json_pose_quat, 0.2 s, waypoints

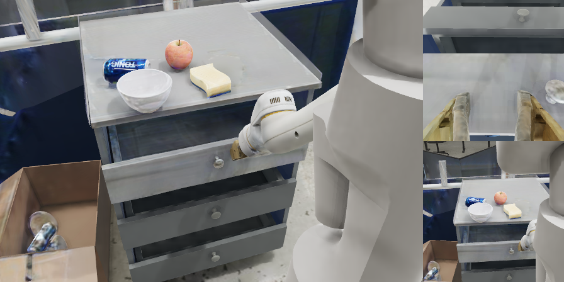R 523 -117 -163, 56 -3 -83, 5 100 -1, 56. Camera -152 233 514, 72 -27 -64, -35 -94 0
{"arm": {"position": [0.523, -0.117, -0.163], "rotation": [0.294, 0.022, 0.956, -0.010], "gripper": 0.056}}

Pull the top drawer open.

{"arm": {"position": [0.538, -0.117, -0.163], "rotation": [0.298, 0.023, 0.954, -0.007], "gripper": 0.055}}
